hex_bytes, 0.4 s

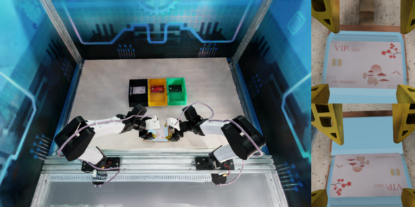R 53 901 336, -84 54 -4, -2 4 100, 65. L -19 897 340, 68 74 2, 3 -1 -100, 59. Camera 942, -1 86 50, 100 1 0

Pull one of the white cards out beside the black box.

80383B87179385C7A522881E8028AF81784B854088
